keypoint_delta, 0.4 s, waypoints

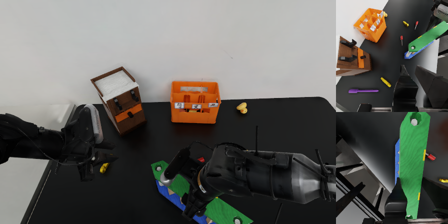R 50 484 140, -15 98 10, 59 1 80, 51. L -162 403 220, 55 78 28, 32 11 -94, 28. Camera 628, -3 76 65, 100 4 0

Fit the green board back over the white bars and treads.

R500507501505499504498500492 L500500500501500496499499504
